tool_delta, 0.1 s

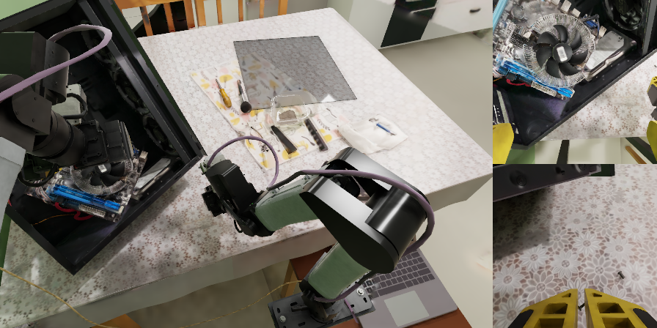R -82 658 445, -42 59 69, 85 -1 53, 4. L -264 404 335, -13 87 47, 95 -2 30, 94. Camera 719, 0 78 62, 100 1 0

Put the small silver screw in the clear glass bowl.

R503506501499500500499 L500500500
